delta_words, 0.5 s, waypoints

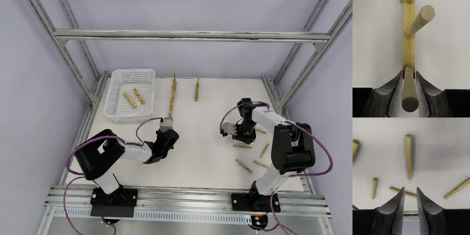R 340 867 444, 0 100 -2, 11 2 99, 16. L -57 887 476, 11 53 84, 99 0 -13, 18. Camera 928, -1 83 56, 100 1 0

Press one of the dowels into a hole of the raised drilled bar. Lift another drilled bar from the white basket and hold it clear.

R left 1 up 1 away 2 tipaway 0 close 1 L left 8 down 22 near 6 tipnear 2 ccw 1 tipleft 1 close 18
